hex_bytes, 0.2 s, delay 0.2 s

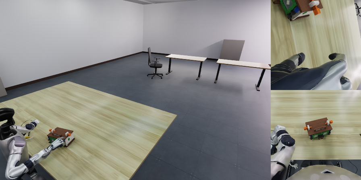R -605 894 935, 16 62 76, 54 -70 46, 42, tips -2 69 136, 0 124 134, -12 81 87, -26 81 86, -39 85 77. L -1151 1069 1211, 1 100 5, -98 2 -17, 41, tips 0 71 135, 0 126 135, 12 82 88, 27 82 88, 40 85 79. Camera 1109, 0 41 91, 100 0 0

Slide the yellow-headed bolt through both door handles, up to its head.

80080080080080080084780080080080080080080080080080080080080080080080C7F880B80A80580182F800800800800800800800800800800800800800800800
